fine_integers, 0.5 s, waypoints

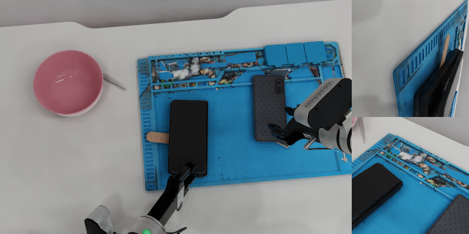R 391 -223 108, 45 32 -83, 61 -79 3, 42. L 314 -26 57, 69 -58 -43, 48 -7 87, 30. Camera 162 19 939, 30 -4 -95, -12 -99 0
39129,-22344,10786,-27053,-9396,-8277,4190,31434,-2554,5671,17227,10877,3852,2977

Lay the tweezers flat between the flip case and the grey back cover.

39106,-22350,10751,-27109,-9489,-8208,4276,29476,-2280,10436,17218,10892,3867,3037
